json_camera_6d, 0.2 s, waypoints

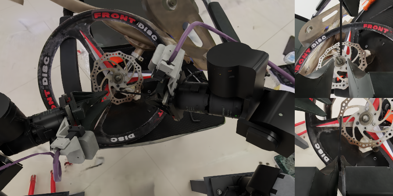R 4 4 408, -87 -11 49, 34 -84 41, 3. L -100 2 400, 87 -32 36, 14 88 45, 22. Camera 1044, 5 -42 -90
{"right": {"position": [0.004, 0.004, 0.408], "rotation": [-0.364, -0.525, -0.769, 0.344, -0.844, 0.413], "gripper": 0.003}, "left": {"position": [-0.100, 0.002, 0.400], "rotation": [0.464, 0.339, -0.819, 0.141, 0.884, 0.446], "gripper": 0.022}}

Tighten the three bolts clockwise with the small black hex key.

{"right": {"position": [0.005, 0.004, 0.408], "rotation": [-0.364, -0.523, -0.770, 0.344, -0.844, 0.411], "gripper": 0.000}, "left": {"position": [-0.106, 0.006, 0.394], "rotation": [0.446, 0.352, -0.823, 0.131, 0.884, 0.449], "gripper": 0.022}}
